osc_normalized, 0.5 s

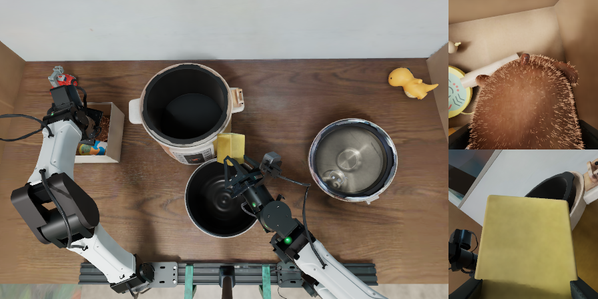R 309 -17 251, 86 50 -5, 32 -63 -71, 47. L 460 457 73, 27 31 -91, 95 -22 21, 66. Camera 156 0 858, 27 1 -96, 0 -100 -1

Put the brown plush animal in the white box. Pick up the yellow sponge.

[-0.084, 0.271, 0.144, 0.486, 0.103, 0.155, 0.06, 0.044, 0.005, 0.062, 0.022, -0.046, -0.017, -0.73]
